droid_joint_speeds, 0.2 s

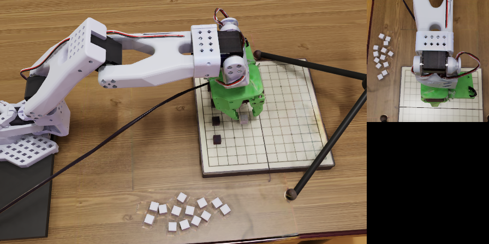R joints 1 44 -44 78 4, 303 -6 40, 21 0 -98, -98 -1 -21, 22. Camera 190 -262 526, 4 45 -89, 100 -8 0

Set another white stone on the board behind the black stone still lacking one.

[0.10, -0.14, -0.47, 0.53, 0.25, 0.80]
